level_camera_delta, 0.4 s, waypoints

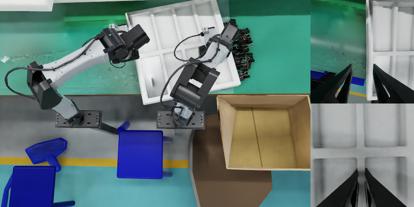R 152 1003 433, -15 91 39, 98 7 20, 15. L -180 881 388, -9 93 37, 98 1 20, 48. Camera 1041, -7 98 20, 100 7 0

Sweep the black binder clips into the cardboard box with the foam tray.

R479498518498526511485 L500500500500500500502
